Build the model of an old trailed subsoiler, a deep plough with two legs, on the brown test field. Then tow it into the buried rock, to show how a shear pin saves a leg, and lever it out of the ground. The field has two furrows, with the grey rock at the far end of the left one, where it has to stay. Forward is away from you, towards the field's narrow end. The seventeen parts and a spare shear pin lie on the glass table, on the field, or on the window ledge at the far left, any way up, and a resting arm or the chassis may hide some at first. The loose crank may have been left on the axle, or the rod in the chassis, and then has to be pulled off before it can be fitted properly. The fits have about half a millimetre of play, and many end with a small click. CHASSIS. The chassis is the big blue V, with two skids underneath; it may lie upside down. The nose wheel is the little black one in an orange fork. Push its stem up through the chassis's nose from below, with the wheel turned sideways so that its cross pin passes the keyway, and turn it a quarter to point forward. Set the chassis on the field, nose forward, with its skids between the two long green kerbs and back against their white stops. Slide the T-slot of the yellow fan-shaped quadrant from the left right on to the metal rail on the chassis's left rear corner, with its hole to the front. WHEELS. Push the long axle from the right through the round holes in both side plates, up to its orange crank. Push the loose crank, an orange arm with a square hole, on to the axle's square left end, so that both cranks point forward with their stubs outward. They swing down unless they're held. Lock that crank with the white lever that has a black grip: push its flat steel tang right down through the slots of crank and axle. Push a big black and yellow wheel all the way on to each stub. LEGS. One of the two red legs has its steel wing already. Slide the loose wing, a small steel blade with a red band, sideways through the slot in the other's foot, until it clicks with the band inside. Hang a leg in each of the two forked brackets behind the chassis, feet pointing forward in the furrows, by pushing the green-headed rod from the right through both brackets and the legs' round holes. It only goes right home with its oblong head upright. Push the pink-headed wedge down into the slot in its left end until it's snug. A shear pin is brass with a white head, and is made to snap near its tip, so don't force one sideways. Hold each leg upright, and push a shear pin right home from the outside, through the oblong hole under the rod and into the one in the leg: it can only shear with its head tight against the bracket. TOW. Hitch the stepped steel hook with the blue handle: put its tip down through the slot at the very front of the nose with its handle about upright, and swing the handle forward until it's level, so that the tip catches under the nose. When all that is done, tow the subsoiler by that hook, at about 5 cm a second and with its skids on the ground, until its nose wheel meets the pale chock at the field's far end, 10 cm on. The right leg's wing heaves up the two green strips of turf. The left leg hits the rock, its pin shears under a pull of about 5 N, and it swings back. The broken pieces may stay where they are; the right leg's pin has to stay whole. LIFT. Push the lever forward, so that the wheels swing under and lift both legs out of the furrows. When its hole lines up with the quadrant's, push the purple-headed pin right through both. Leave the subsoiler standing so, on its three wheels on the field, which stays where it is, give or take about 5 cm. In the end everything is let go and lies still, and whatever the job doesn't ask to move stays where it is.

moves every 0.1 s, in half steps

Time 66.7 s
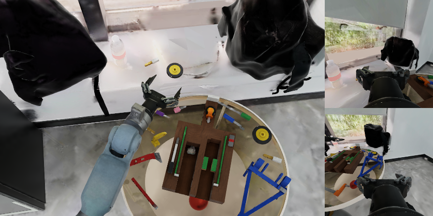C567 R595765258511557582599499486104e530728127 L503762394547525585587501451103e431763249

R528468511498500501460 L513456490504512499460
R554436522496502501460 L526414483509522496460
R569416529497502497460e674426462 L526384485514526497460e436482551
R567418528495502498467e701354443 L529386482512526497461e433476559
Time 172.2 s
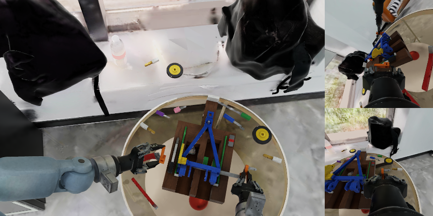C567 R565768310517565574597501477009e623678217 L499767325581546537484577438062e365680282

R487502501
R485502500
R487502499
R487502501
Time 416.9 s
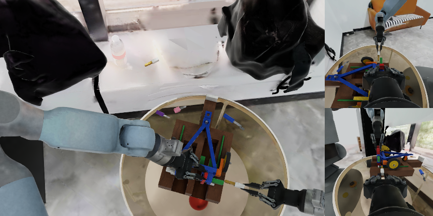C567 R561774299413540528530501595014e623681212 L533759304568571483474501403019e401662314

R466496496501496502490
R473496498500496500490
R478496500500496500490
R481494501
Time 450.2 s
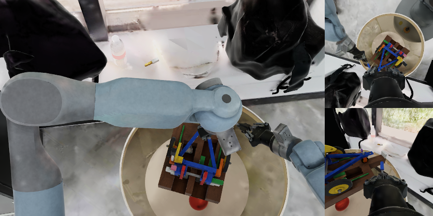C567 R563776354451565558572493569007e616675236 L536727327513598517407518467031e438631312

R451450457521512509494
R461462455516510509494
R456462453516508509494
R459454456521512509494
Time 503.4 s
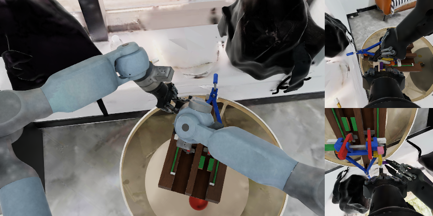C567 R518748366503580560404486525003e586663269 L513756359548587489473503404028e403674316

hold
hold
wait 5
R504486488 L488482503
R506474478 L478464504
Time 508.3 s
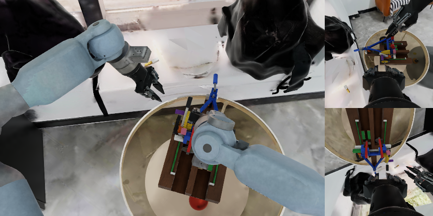C567 R526730349503580560404486525029e599652255 L497739364548587489473503404028e394665311

done
